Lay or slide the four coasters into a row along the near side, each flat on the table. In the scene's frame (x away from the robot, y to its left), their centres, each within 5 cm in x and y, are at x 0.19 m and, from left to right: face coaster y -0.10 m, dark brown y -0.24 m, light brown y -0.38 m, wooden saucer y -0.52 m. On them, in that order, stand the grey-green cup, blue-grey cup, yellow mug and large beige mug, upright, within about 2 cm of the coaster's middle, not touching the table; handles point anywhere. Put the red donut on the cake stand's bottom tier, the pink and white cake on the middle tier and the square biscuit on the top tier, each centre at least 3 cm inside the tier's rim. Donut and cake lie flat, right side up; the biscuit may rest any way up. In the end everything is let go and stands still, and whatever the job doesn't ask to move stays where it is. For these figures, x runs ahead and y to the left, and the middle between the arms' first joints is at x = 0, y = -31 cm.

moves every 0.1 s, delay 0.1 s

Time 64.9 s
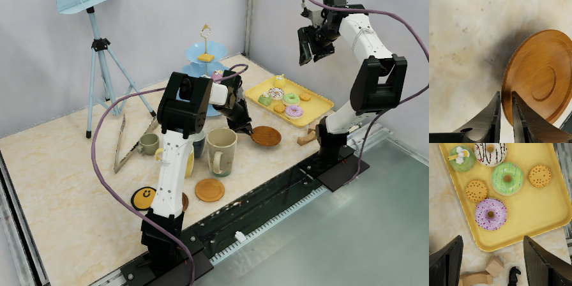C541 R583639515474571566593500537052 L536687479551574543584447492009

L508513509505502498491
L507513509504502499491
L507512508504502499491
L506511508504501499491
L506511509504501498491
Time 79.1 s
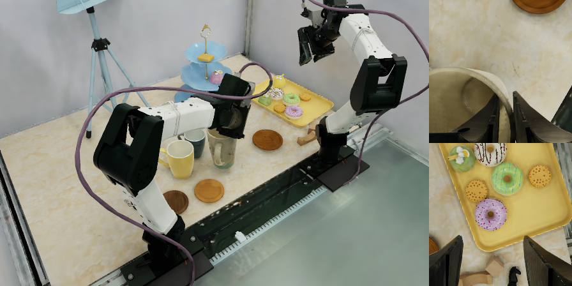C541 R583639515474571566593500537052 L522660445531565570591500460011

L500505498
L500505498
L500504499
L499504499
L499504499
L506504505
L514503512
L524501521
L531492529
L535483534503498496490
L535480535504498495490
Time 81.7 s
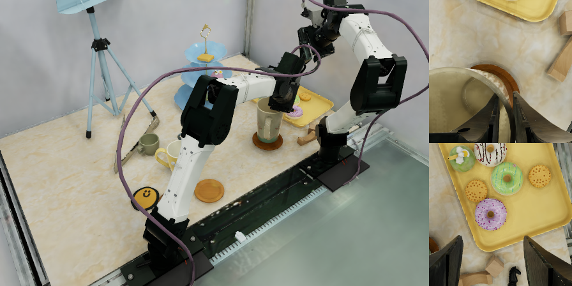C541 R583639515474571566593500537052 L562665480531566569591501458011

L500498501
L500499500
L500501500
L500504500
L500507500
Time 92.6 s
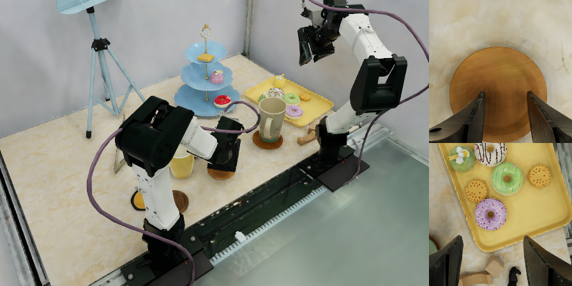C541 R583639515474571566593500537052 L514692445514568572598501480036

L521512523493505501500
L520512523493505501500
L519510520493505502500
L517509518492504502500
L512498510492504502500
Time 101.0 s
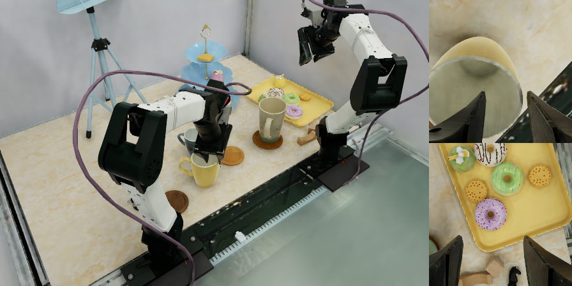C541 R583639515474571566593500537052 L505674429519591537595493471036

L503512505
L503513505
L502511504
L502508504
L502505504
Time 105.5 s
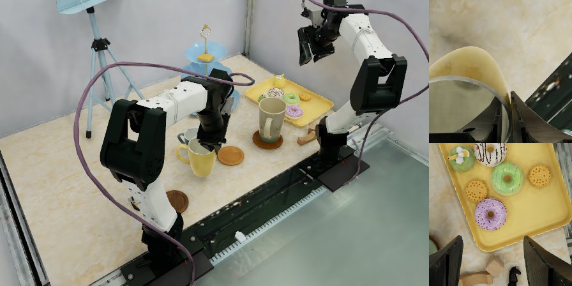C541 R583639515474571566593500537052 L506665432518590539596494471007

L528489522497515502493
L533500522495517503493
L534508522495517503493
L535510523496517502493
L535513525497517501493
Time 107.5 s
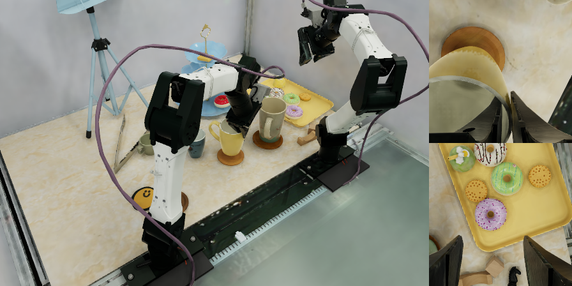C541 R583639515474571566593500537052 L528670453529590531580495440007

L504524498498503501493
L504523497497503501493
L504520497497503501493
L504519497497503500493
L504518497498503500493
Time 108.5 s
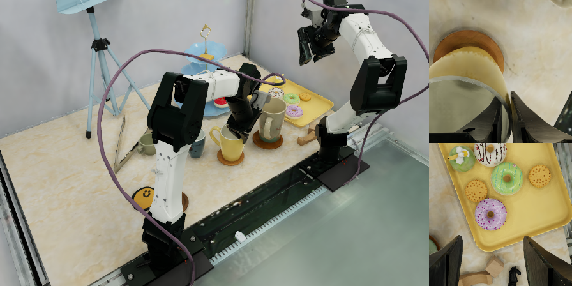C541 R583639515474571566593500537052 L528676453529591529578495438007

L500502498
L500502498
L499502498
L499502498
L499502498
L499502498
L499502498
L499502498
L499502498
L499502498499499500527
L499502498499499500527
L499501498499499500524
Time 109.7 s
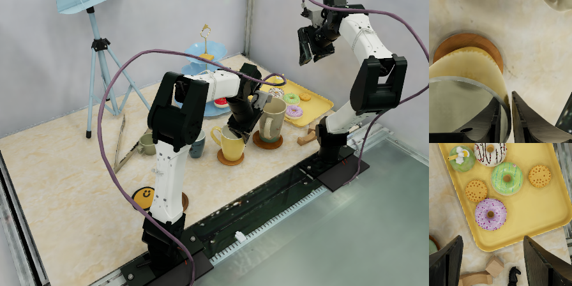C541 R583639515474571566593500537052 L529676453530591529578495437021

hold
L500497500
L501497501
L500497501
L504478506502500498500
L507459512505500497500
L506449510504500497500
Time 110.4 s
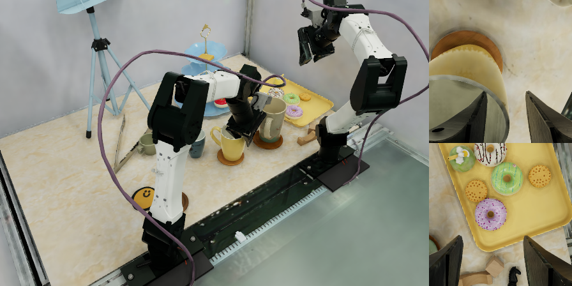C541 R583639515474571566593500537052 L529675453530591529578495437033

L502450503
L493467490498500501500
L487478482495499502500
L478487474496499502500
L471490470498498501500
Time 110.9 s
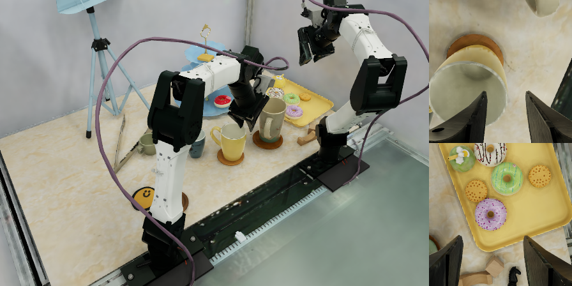C541 R583639515474571566593500537052 L530664454531590531578495437033

L473490474
L470492474502498500500
L468494478503498499500
L462499474503497499500
L461497475505498499500
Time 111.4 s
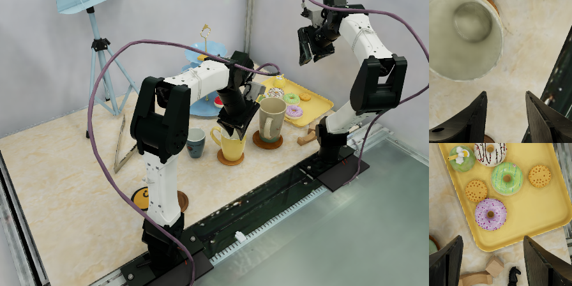C541 R583639515474571566593500537052 L520663442529591529579494439033

L463495477507498498500
L465497478507499498500
L465500477507499498500
L465501477506499499500
L465502476506499499500
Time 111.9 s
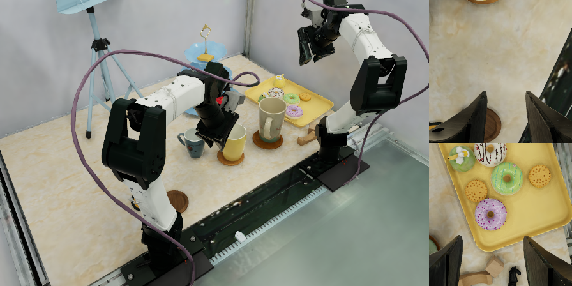C541 R583639515474571566593500537052 L507663432529590533581495442033

L465502476505500499500
L465505475505500499500
L465506473504500500500
L466509470503501500500
L466509468502501500500
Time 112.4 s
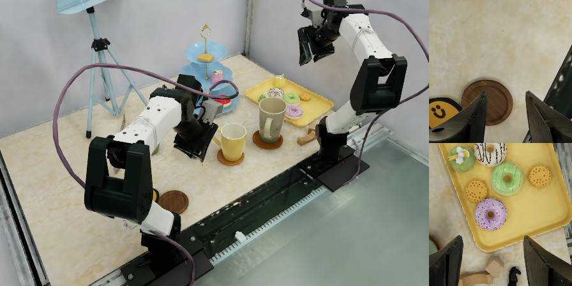C541 R583639515474571566593500537052 L493664422529586541584498445033

L466512467
L467513467501502501500
L470517467500503501500
L473519468500504500500
L483516475499505500500
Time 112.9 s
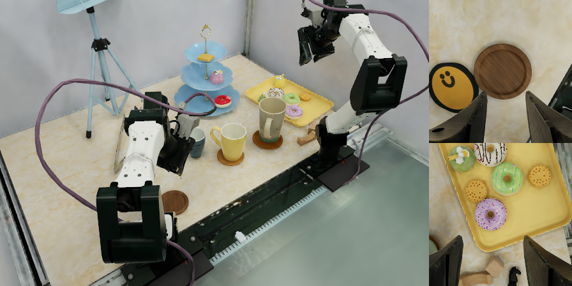C541 R583639515474571566593500537052 L478667411526584547587501450033

L492520482499506499500
L499522488499507499500
L500523490500505498500
L499520495501503499500
L499515500503502499500
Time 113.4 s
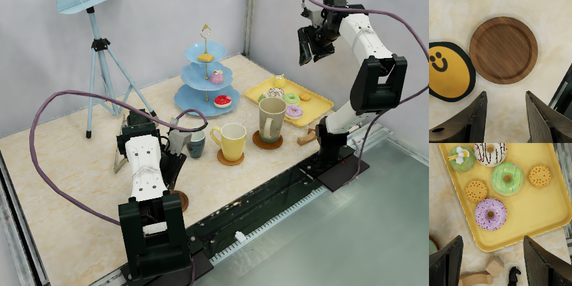C541 R583639515474571566593500537052 L473675404527585545586499449033

L500513503503502499500
L500511504502502499500
L500508504
L500508504
L501509503
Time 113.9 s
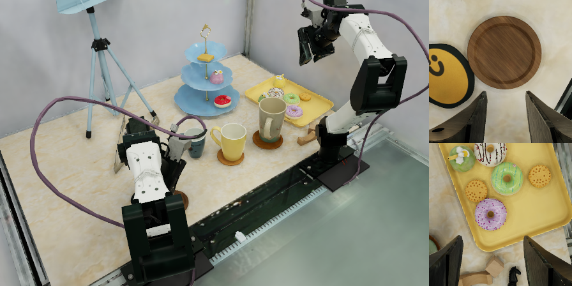C541 R583639515474571566593500537052 L473679404528584546585500448033

L502511503
L502509502
L501505502
L501503502
L501503501
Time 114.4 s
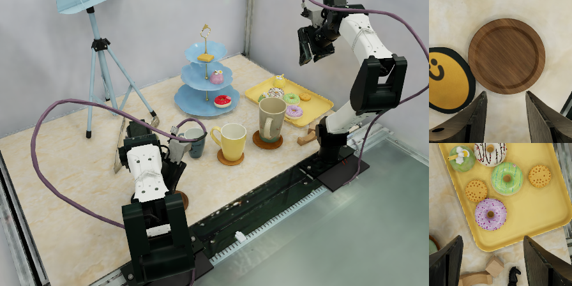C541 R583639515474571566593500537052 L473681405528584547585501447033

L501503500
L501503500
L501503499
hold
hold
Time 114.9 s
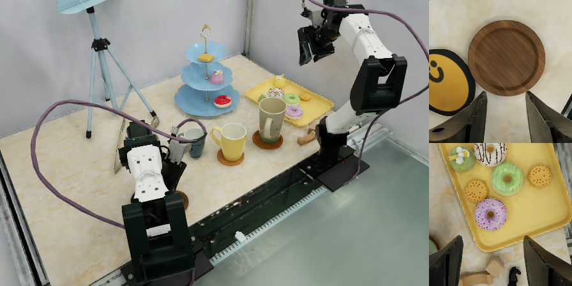C541 R583639515474571566593500537052 L473681405528584547585501447033

hold
hold
hold
L500509502
L501518504
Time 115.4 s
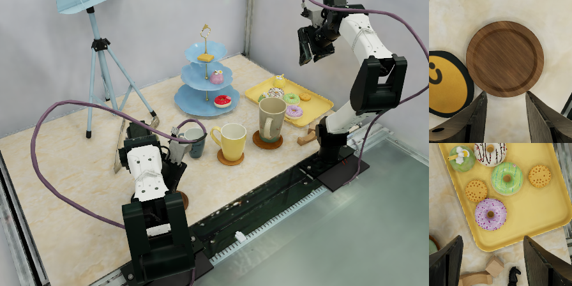C541 R583639515474571566593500537052 L474682405529583547584501446033

L502526505
L502527507
L501520509503499501500
L500515510504498501500
L498509510504498501500
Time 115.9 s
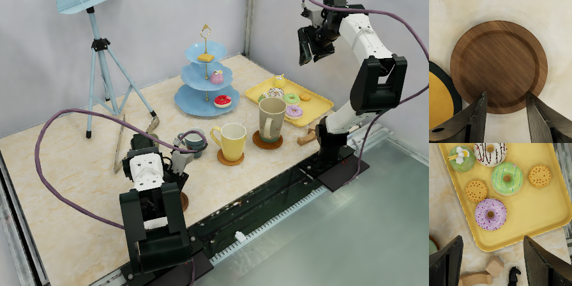C541 R583639515474571566593500537052 L475691405531584544584498446033

L498508508503498501500
L499508506
L501509504500497501500
L504508506498495500500
L508507508497494500500
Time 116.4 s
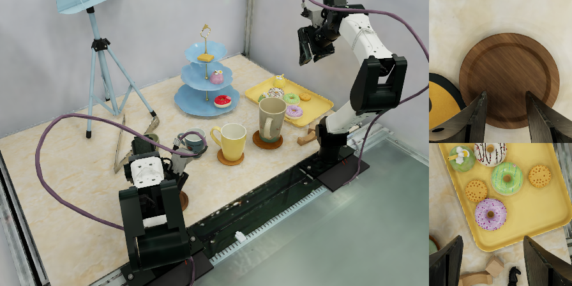C541 R583639515474571566593500537052 L474693409530581550584502446033

L510503514497490500500
L511500520497487500500
L513501524497483500500
L515500529498480500500
L516501531498477500500
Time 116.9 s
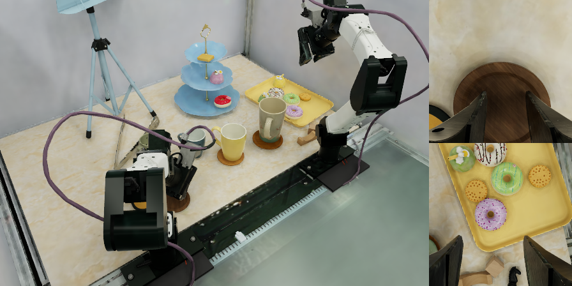C541 R583639515474571566593500537052 L481694416528581551586502450033

L516502532498475500500
L515502532497473499500
L515502532497473500500
L514503531497472500500
L500500500500500500500
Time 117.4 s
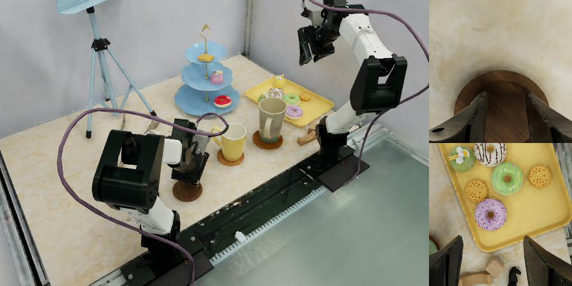C541 R583639515474571566593500537052 L488694427522581554593501462033

L500500500500500500500
L489503482500504499500
L491503483
L496503489497501502500
L496503492497500502500
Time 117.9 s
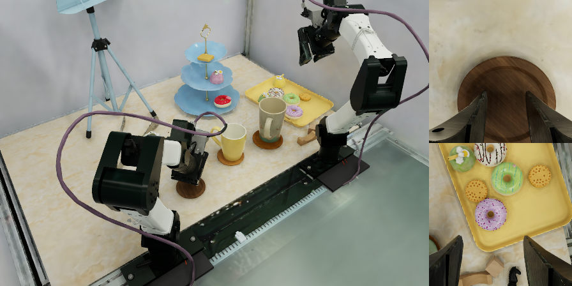C541 R583639515474571566593500537052 L488694427523580556593499464033

L496493492497500502500
L497483493497499502500
L497471493497499502500
L498459499
L498464503
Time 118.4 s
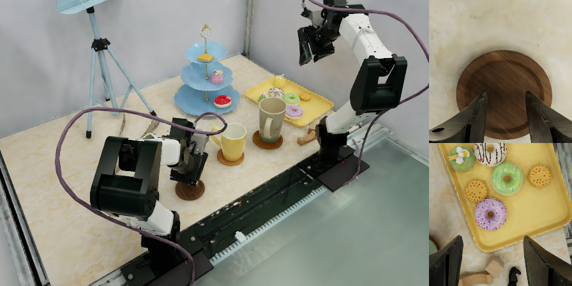C541 R583639515474571566593500537052 L488691425523582553593498463033

L498476502
L497490498
L497493499
L498491503
L498490504
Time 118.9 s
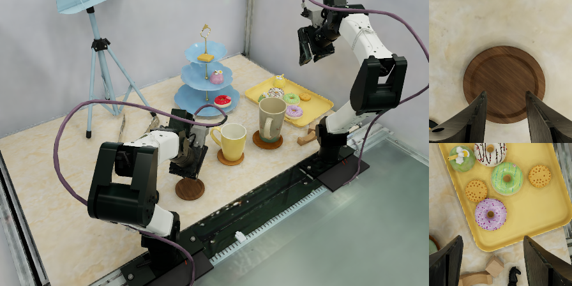C541 R583639515474571566593500537052 L488686424522583551593498463033

L499490506503498501500
L498492505503498501500
L498495504
L499498502
hold
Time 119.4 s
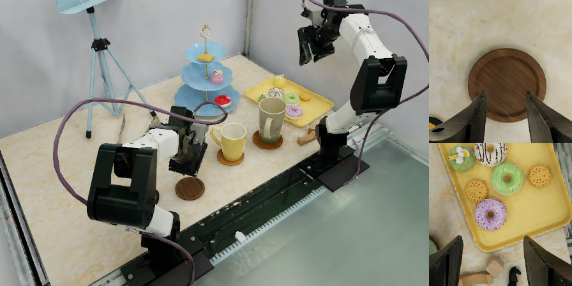C541 R583639515474571566593500537052 L487684425522582553593499463033

hold
hold
hold
L498504493505496498500
L496508486510491496500
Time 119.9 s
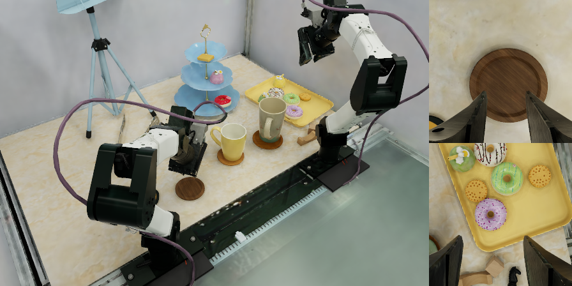C541 R583639515474571566593500537052 L487683426521582554594500465033

L495518484512489496500
L495527486511489496500
L497528496506492498500
L498526502504494499500
L499518505503497499500
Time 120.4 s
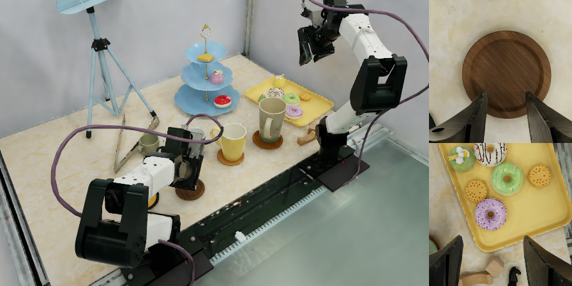C541 R583639515474571566593500537052 L486689420517574564597500474033

L500516505503498499500
L500516503
L500517503
L504510510502500500500
L507502518503501500500
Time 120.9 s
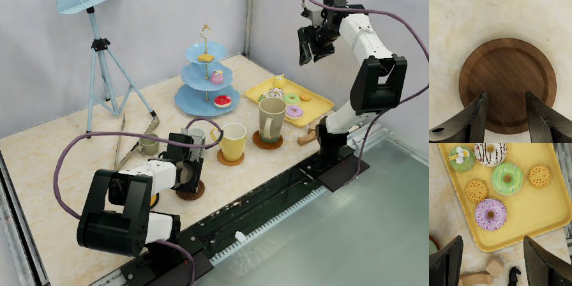C541 R583639515474571566593500537052 L486693422517572567597499476033

L511502522
L512503524500502500500
L515504529500502500500
L517503532501503500500
L517502531
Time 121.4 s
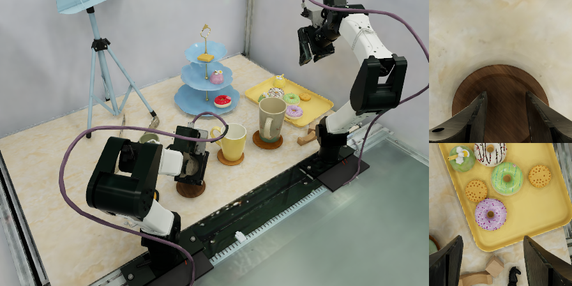C541 R583639515474571566593500537052 L490693431518572566597500474033

L516501528501502500500
L511490519
L508479513
L503470506500500500500
L500467499
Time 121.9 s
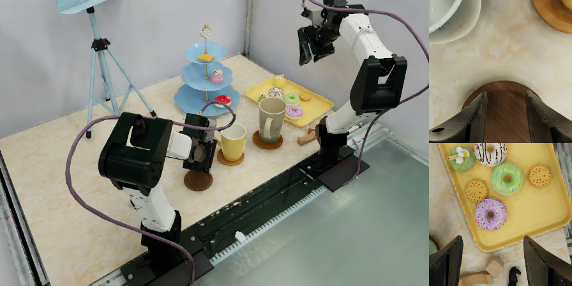C541 R583639515474571566593500537052 L496690441520571567596500472033

L498479494
L497494491496500501500
L497506491495500502500
L497509492495500502500
L498506496
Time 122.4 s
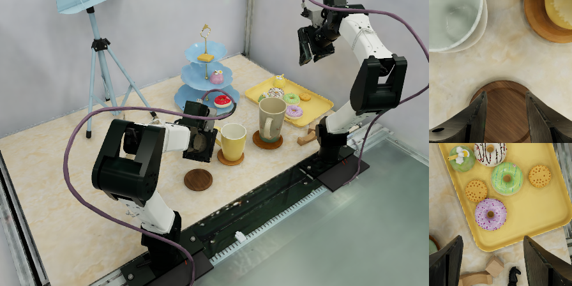C541 R583639515474571566593500537052 L496681441520571568596499472033

L499504498
L499503499
L500502500
L500502500
hold
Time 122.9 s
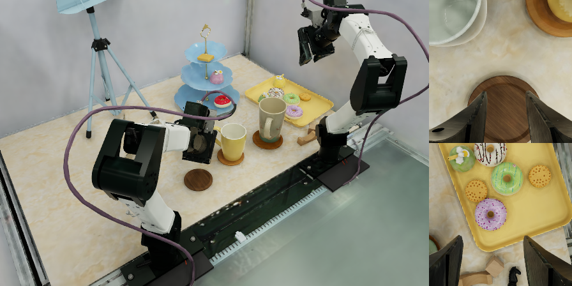C541 R583639515474571566593500537052 L496682440520573566596500472033

hold
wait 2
L500491502498504500500
L499482504495507500500
L498471508491512501500
L497468508486517502500
